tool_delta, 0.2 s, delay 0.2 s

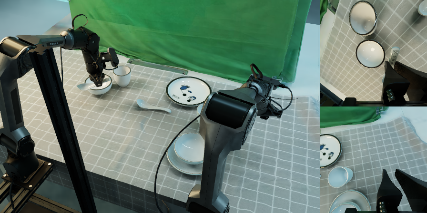R 322 706 743, 28 85 45, 86 0 -52, 27. L -240 734 953, 0 98 20, 31 19 -93, 17. Camera 838, 0 67 74, 100 0 0

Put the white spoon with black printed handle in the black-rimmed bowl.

R500500500500500500501 L514446489502519441483
